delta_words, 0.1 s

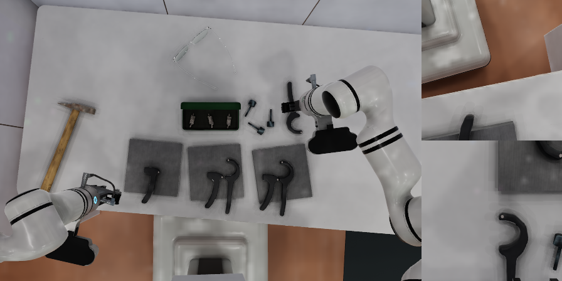R 217 787 134, -1 99 10, -99 0 -12, 32. L -255 767 -82, 0 100 1, -96 0 27, 28. Camera 868, 0 100 6, 100 0 0

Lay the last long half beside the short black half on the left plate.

R right 6 up 1 away 11 tipaway 1 tipleft 1 open 1 L right 0 tipaway 0 open 1
